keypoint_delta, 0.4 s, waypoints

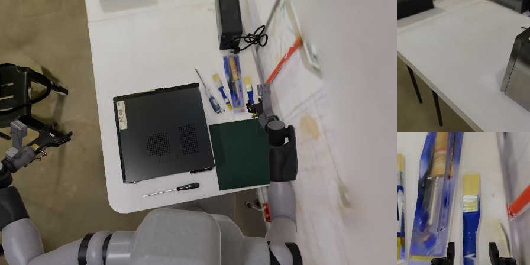R 244 1100 365, -12 72 68, 98 0 18, 40. L -539 1006 219, 43 59 68, 85 -2 -52, 70. Camera 1154, 0 98 20, 100 0 0

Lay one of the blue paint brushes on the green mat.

R496532514505499502496499500
